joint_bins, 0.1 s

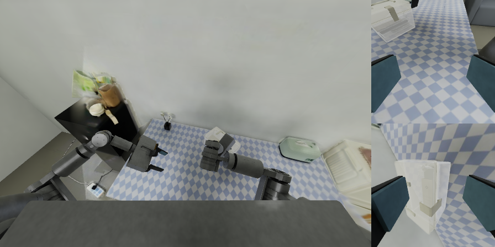R joints 137 -103 16 76 12 -118 26, 423 -210 152, 36 -41 -84, -56 62 -55, 65. L joints -111 -74 135 -102 -67 70 51, 366 117 171, -10 -79 -60, -99 12 1, 80. Torso joints 12. Base. Camera 72 -3 764, 68 0 -73, 0 -100 -1

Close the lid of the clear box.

126 135 141 151 142 117 128 247 128 128 128 128 128 128 128 252 128 128 128 128
